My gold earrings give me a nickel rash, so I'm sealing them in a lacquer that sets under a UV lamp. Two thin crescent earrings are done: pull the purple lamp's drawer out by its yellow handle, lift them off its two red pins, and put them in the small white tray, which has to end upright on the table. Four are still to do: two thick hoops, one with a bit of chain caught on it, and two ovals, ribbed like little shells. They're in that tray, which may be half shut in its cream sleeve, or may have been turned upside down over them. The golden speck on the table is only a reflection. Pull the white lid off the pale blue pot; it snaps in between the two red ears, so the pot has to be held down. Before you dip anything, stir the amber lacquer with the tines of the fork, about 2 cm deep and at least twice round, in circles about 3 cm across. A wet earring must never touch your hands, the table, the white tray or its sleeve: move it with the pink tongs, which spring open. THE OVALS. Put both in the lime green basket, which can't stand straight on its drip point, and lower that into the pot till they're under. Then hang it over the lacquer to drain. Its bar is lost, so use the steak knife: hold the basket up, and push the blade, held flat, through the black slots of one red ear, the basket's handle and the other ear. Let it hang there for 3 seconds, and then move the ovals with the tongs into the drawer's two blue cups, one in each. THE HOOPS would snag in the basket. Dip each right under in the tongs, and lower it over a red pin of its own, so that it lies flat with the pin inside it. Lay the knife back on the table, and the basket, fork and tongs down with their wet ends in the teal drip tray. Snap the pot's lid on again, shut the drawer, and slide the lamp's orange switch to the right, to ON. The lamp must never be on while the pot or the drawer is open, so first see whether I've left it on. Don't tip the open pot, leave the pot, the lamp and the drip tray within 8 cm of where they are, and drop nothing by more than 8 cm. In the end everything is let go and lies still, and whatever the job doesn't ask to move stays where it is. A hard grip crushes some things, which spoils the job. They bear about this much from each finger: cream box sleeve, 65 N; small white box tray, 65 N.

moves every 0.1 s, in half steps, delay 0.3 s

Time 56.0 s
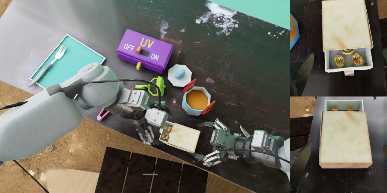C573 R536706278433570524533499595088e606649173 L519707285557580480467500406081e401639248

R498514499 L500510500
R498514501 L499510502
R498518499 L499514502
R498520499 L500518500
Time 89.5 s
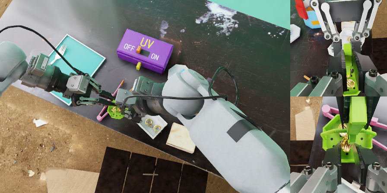C573 R483702300451586511522500597018e572607223 L482687301583553481479498402009e378624238

R532454495
R555452489501504502521
R564460485502506506521
R548478485501504504515
R545492484504504507500 L506498500500498500491
R552502478507506510500 L510496499500494500491
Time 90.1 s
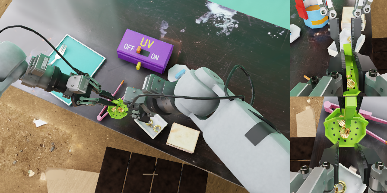C573 R490695298450586512523500597028e578603219 L482687301583553481479498402009e378624238

R574512475505510511500 L511496497500494500491
R542510479502506508500 L507496496
R537510478502506508500 L513496496500494500491
R551508476505506509500 L518496499500488500491
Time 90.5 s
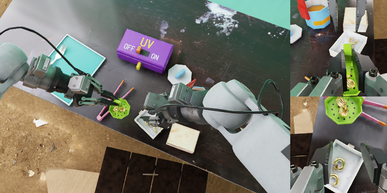C573 R500693296447583517527498596038e589603212 L484687301583553483481498402009e378623238

R574512475505510511500 L523494493500486500491
R543510483502506506500 L514496492500492500491
R540512480502506506500 L520492490500492500491
R552508478505506509500 L530492495500484500491
